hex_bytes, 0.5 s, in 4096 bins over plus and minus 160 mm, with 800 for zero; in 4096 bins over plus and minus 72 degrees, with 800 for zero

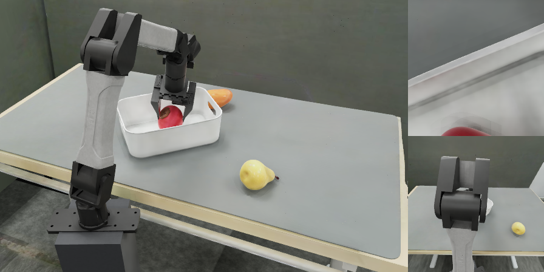R -102 617 1021, -12 94 33, 99 14 -5, 66. Camera 666, 0 56 83, 100 1 0

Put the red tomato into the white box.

80080B80C7FC8037F8000
